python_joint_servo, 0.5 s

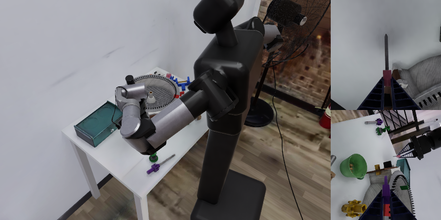R joints 32 -63 16 -116 35 -41 -108, 175 -154 142, 32 89 -32, 42 18 89, 12. L joints -46 55 -47 -109 69 77 -29, 335 126 97, 4 -22 -98, 88 -45 14, 13. Camera -151 858 1044, 31 -65 -70, -90 -44 1
right.servo_j([0.556, -1.101, 0.281, -2.020, 0.614, -0.719, -1.882])
right.gripper.move(0.012)
left.servo_j([-0.808, 0.958, -0.828, -1.906, 1.211, 1.351, -0.512])
left.gripper.move(0.013)

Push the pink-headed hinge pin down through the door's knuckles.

right.gripper.move(0.000)
left.servo_j([-0.681, 0.988, -0.647, -1.784, 1.549, 1.224, -0.353])
left.gripper.move(0.000)
